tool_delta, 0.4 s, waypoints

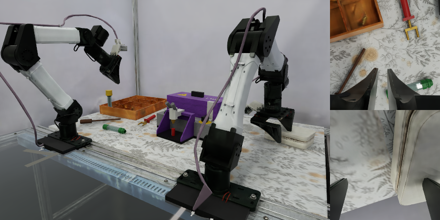R 435 302 783, 17 98 14, 73 -22 65, 91. L -223 131 1042, 57 65 50, 67 0 -75, 13. Camera 350, 0 26 97, 100 1 0

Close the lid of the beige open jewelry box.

R501508457501501499501 L500500500499499500501
